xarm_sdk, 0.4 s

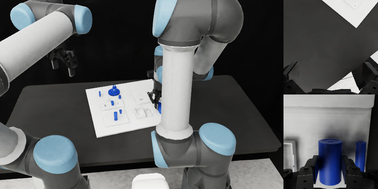R 428 -154 41, 0 0 -100, 19 -98 0, 30. L 329 248 318, 0 0 -100, -69 -73 0, 85. Camera -576 66 824, 81 -10 -58, -13 -99 0
right.set_servo_cartesian([427.9, -154.2, 41.4, -179.9, -0.2, 10.7])
right.set_gripper_position(305)
left.set_servo_cartesian([329.1, 247.7, 317.8, -179.8, -0.1, -43.4])
left.set_gripper_position(849)

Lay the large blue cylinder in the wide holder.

right.set_servo_cartesian([426.4, -145.9, 72.5, -179.9, 0.1, 10.7])
right.set_gripper_position(1)
